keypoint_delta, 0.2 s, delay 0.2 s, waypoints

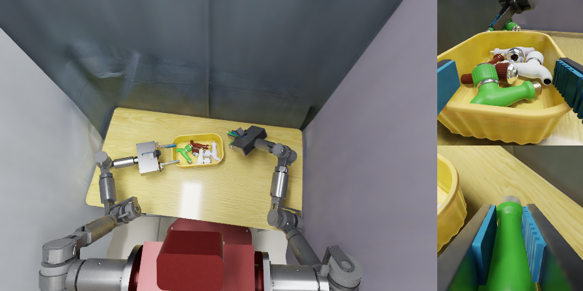R 75 1057 503, -55 65 53, 72 5 69, 19. L -192 1051 402, 96 13 24, 25 0 -97, 74. Camera 1124, 1 92 39, 100 -1 0

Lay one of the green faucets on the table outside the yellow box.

R499520501513500514485497487 L499501499499510499501508499
